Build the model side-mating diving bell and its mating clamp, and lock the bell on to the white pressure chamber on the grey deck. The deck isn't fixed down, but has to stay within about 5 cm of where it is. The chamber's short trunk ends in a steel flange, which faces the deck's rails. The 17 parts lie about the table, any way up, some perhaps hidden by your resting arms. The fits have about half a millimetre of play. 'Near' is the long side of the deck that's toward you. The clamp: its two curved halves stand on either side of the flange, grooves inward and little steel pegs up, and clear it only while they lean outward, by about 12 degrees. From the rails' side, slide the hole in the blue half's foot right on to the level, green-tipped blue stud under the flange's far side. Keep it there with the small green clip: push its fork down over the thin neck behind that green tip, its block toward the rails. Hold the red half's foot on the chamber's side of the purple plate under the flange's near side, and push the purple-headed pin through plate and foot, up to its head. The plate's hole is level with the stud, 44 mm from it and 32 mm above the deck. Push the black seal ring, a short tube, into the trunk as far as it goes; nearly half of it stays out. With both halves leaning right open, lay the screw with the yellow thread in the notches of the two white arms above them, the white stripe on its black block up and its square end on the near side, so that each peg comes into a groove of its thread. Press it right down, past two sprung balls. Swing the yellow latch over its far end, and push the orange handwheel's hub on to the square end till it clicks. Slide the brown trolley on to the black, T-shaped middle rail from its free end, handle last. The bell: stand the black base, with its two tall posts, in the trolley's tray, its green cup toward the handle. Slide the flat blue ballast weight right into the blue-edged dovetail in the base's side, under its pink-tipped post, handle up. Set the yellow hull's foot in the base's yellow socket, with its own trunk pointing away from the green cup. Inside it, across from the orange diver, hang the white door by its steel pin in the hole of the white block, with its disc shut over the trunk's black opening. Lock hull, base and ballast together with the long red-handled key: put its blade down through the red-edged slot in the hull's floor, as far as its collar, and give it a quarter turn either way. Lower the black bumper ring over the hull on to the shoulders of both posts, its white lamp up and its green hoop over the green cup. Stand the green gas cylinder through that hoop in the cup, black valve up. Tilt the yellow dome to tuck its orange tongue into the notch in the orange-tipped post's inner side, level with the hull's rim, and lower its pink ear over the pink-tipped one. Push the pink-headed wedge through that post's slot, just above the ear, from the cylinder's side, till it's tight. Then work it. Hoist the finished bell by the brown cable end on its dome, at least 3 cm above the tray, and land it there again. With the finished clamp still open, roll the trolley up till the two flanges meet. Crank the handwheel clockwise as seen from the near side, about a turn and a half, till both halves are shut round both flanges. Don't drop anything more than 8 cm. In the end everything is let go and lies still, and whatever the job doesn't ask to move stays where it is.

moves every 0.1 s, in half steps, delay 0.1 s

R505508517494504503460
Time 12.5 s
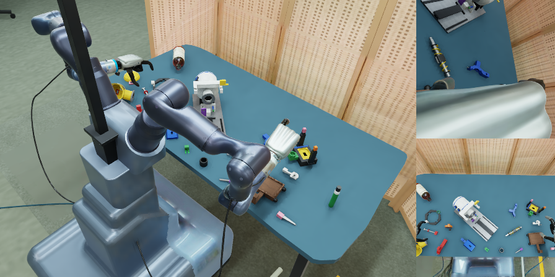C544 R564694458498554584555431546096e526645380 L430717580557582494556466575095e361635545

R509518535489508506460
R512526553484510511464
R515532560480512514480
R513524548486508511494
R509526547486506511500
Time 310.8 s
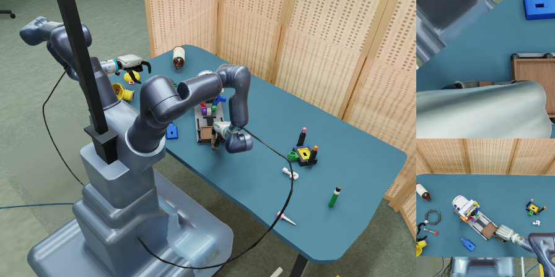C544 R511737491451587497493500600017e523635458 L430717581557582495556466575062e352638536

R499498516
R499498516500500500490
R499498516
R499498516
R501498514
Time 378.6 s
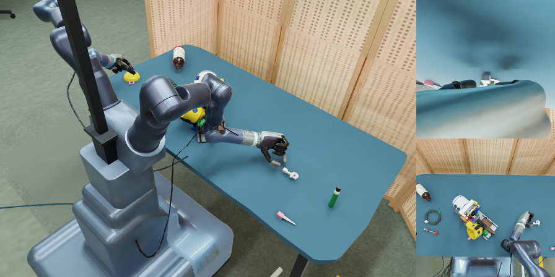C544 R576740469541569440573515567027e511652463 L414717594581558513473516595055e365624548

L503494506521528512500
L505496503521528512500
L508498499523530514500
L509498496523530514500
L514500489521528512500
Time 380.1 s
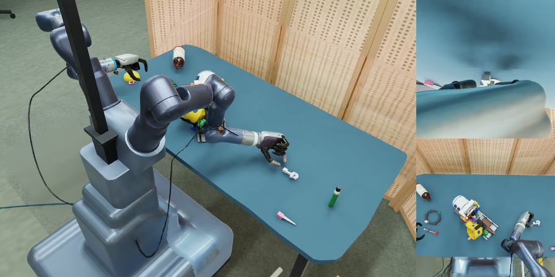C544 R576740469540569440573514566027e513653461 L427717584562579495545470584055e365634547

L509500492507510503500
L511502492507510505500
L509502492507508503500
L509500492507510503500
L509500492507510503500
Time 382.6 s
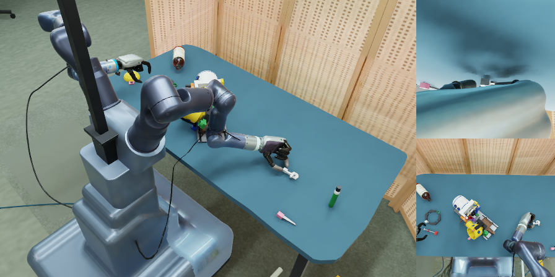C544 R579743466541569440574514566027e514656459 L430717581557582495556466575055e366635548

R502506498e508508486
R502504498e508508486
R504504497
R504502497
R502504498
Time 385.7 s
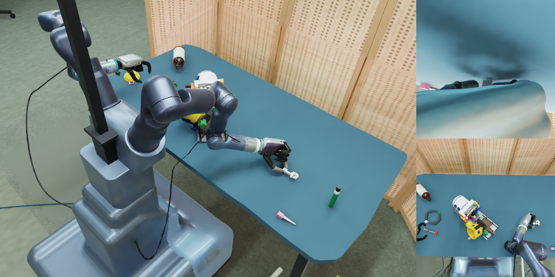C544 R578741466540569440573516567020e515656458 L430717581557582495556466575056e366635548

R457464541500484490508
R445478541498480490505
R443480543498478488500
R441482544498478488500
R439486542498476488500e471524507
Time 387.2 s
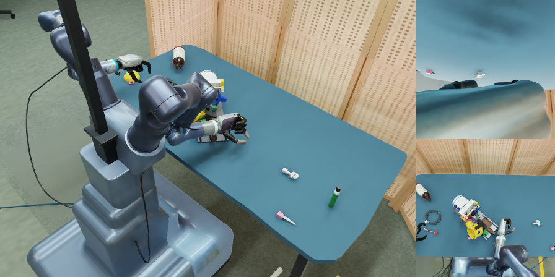C544 R542728490569560461543509590024e500656468 L430717581557582495556466575056e366635548

R453474533501494508500
R445468541502494510500
R468478526501498506500
R466478527501498508500
R455472531501498514500
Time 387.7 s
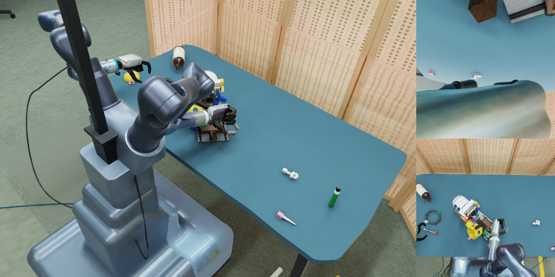C544 R531723497566566463539511591024e498649472 L430717581557582495556466575056e366635548

R446466540503496516500
R468476526502498510500
R466478525502498512500
R454472529503496514500
R444466539505494515500
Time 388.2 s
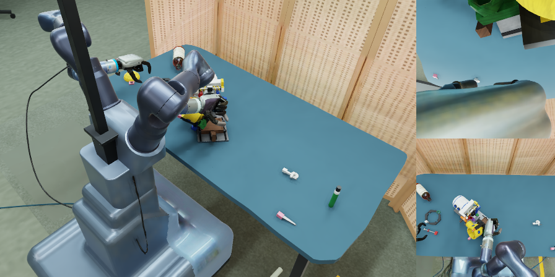C544 R521716504559573466536514592025e497642475 L430717581557582495556466575056e366635548

R466478523502496510500
R466478523502494512500
R453472529503492514500
R444466539505490515500
R464478523504494509500
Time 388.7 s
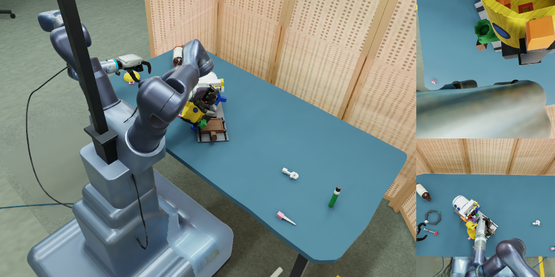C544 R509710511552581471528516595025e497634476 L430717581557582495556466575056e366635548

R466478523504492509500
R452472527505488513500
R444466537507484517500
R466478523504490509500
R466478523506490509500
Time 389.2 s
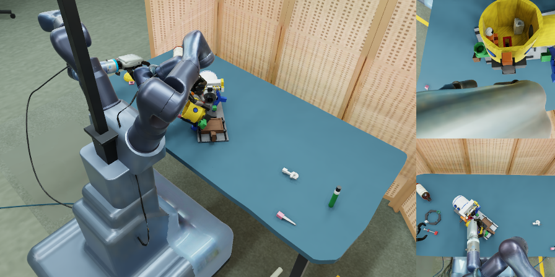C544 R497703519544587479517514597025e497627476 L430717581557582495556466575056e366635548

R452474527506486513500
R449472532508484513500
R464478523506488509500
R471488518503490507500
R473492519503490507500
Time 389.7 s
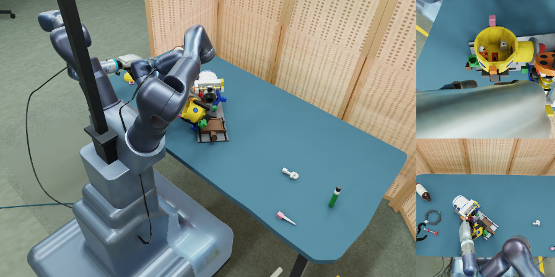C544 R488698524538592488506511599025e498623476 L430717581557582495556466575056e366635548

R475494517503492507500
R480496514503494506500
R491504506
R500510500
R506516497
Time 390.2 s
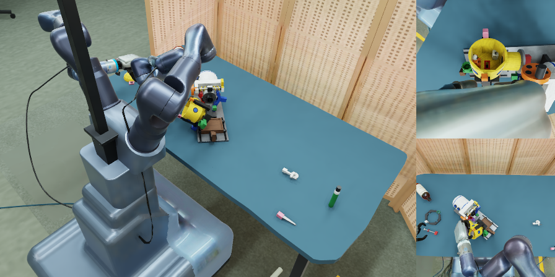C544 R483698527534594492500509600025e499623476 L430717581557582495556466575056e366635548

R504518497
R504516499
R504512499
R504506499
hold
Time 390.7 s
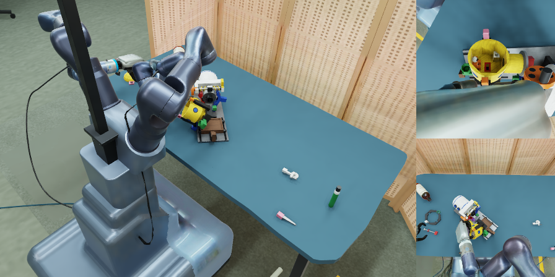C544 R484701527534594492500509600025e499625476 L430717581557582495556466575056e366635548

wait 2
R502504500
R502508500
R504512499
R506512497500498502500
R507514497
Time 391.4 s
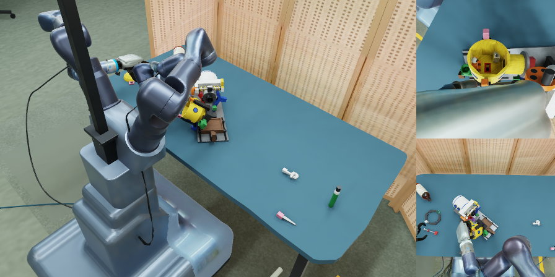C544 R485703526534594492500509600025e500626476 L430717581557582495556466575056e366635548

R504508499
R502508500
R504510497
R506512497500498502500
R504510497
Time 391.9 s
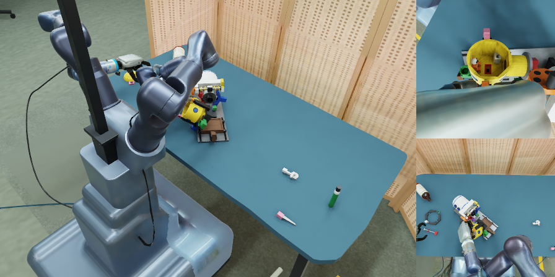C544 R486705526533594492499508600025e501627475 L430717581557582495556466575056e366635548

R504508497
R504506499
R502508498
R502508498
R502504500
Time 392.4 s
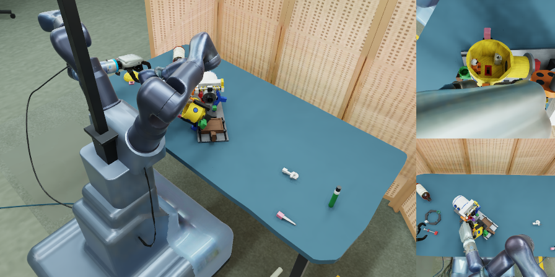C544 R487707526533594493498508600025e502628475 L430717581557582495556466575056e366635548

R500502500
hold
hold
R500500500502500500473
R500500500502500500473
R500500500500500500494
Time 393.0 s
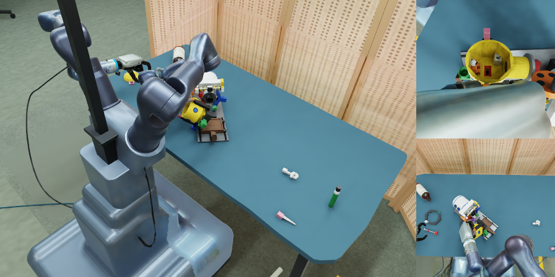C544 R487707526533594493498508600011e503629474 L430717581557582495556466575056e366635548

R500500498500500500493
R500500498500500500493
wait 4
R504498499501498504493
R510498498499498508493
R512498498500498510493
R512496498500498510493
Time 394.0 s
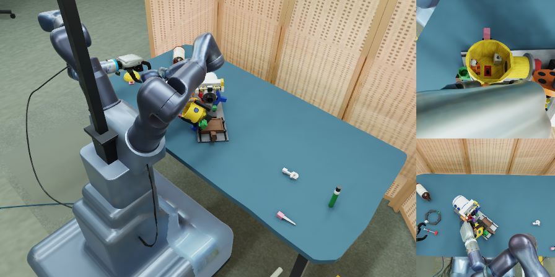C544 R488707525530595494497508600011e506628473 L430717581557582495556466575056e366635548

R510498498502498510493
R512498498502498510493
R512498498500496510493
R514498497500498512493
R512498498500498510493
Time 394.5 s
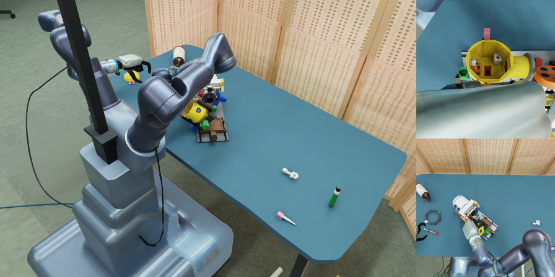C544 R492706524520598495494506600011e515625467 L430717581557582495556466575056e366635548

R512500498500498510493
R514500499500498510493
R514500499500498512493
R516500497500498512493
R512502498499498508493
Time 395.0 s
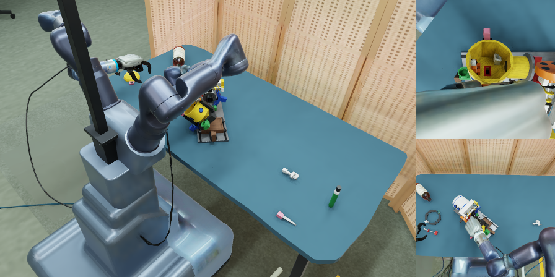C544 R494706524512599496492505600012e522623461 L430717581557582495556466575056e366635548

R512502498498500509493
R500500500500500500493
R500500500500500500493
hold
hold
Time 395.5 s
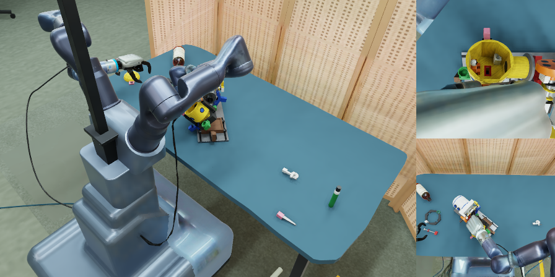C544 R496705524508600495491505599012e525622457 L430717581557582495556466575056e366635548

hold
hold
R506500501499500504493
R513498502500500510493
R510498500499500508493
R511498502499500508493
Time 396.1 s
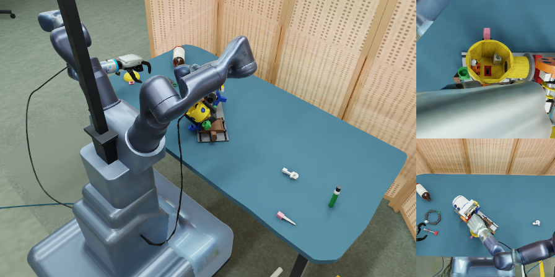C544 R497705524504600495491505599012e527621454 L430717581557582495556466575056e366635548

R513498502500500510493
R515498503500500512493
R513498502500500510493
R513500502500500510493
R513500504500500510493
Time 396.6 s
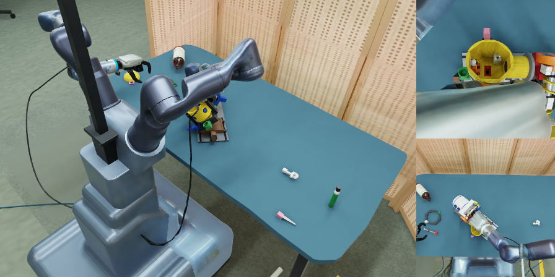C544 R500705524495600494490505599012e531619448 L430717581557582495556466575056e366635548

R513500504500500510493
R514502501500500510493
R511502502499500508493
R513502502499500508493
R514502501498500511493
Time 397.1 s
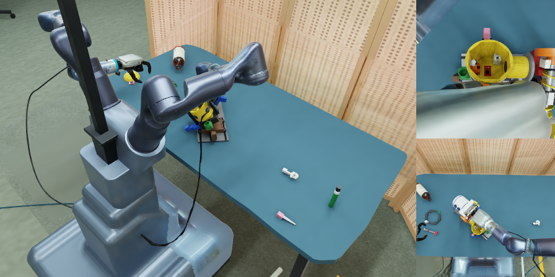C544 R503706525487599494490505599012e534619442 L430717581557582495556466575056e366635548

R514504501498500513493
R514504501498500513493
R512504500500500510493
R512504500500500510493
R514504501498500511493
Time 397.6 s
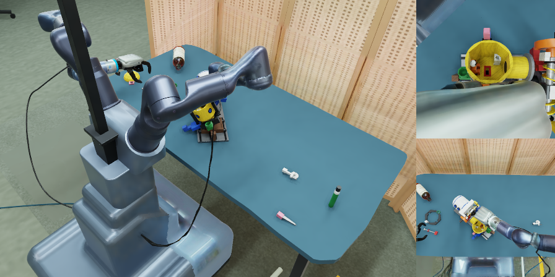C544 R507706526476597493489504599012e536620437 L430717581557582495556466575056e366635548

R514506499498500511493
R514506499498500511493
R512506500498500511493
R512506500500500510493
R514508499500500510493
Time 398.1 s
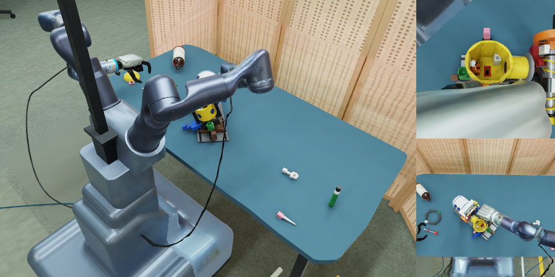C544 R510707526467594492489505599012e537621435 L430717581557582495556466575056e366635548

R514508501498500511493
R513508502498500511493
R508506501499500506493
R510508500499500508493
R513510502498500511493
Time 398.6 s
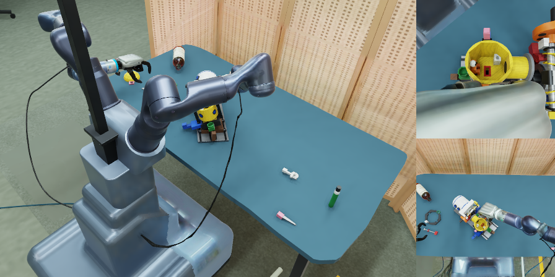C544 R513709527458590491489504599012e537623434 L430717581557582495556466575056e366635548

R513510502498500511493
R510508500499498508493
R510508500499498508493
R512510500498500511493
R508508501499500506493
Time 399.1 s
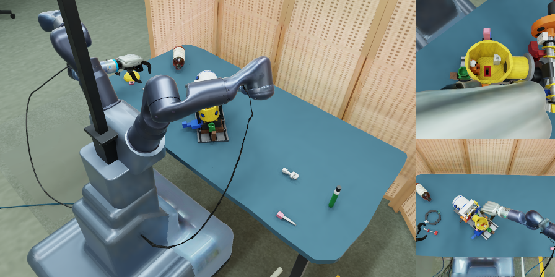C544 R516710527450586491488504599012e537625434 L430717581557582495556466575056e366635548

R502504502
hold
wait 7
R500500498
R500496498
R504498499499500504493
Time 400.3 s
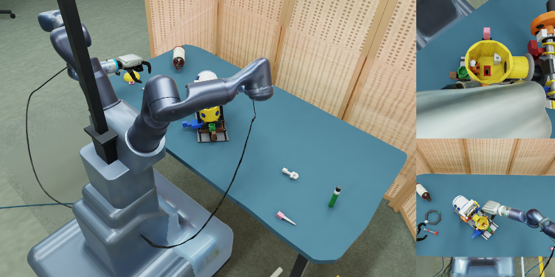C544 R517711527449585490488504599012e537626435 L430717581557582495556466575056e366635548

R509502502499500508493
R509502504500500510493
R509502504500500510493
R509502504502500510493
R509502504501502508493
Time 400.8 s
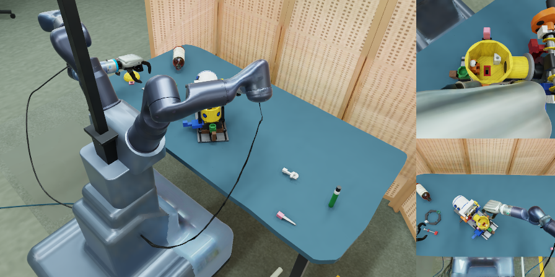C544 R519712527443581490487504599012e537629437 L430717581557582495556466575057e366635548

R509504504499502508493
R509504504499502508493
R505500503
hold
hold
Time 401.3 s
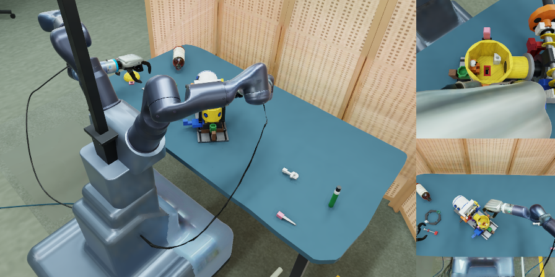C544 R521713528439579490488503599012e536632438 L430717581557582495556466575057e366635548

hold
R500494502
R500492502
R500490502
R498488502
R496490503
R496492503
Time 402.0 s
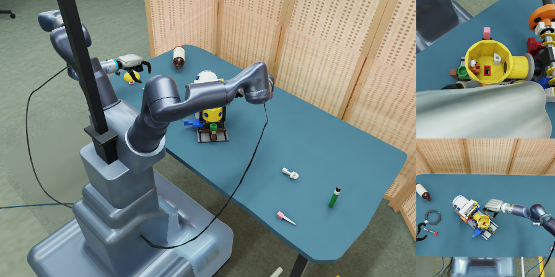C544 R521713527439579490488504599012e536631438 L430717581557582495556466575057e366635548

R497494505502500502493
R498494509505500503493
R495494507
R494494503
R494494503
